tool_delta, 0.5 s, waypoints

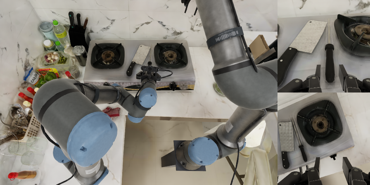R 247 452 657, 1 100 1, 94 0 -35, 38. L 72 754 528, 7 54 84, 100 0 -9, 31. Camera 941, 2 89 46, 100 -2 0

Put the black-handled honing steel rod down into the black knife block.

R500500500500500500499 L474503551496501502501
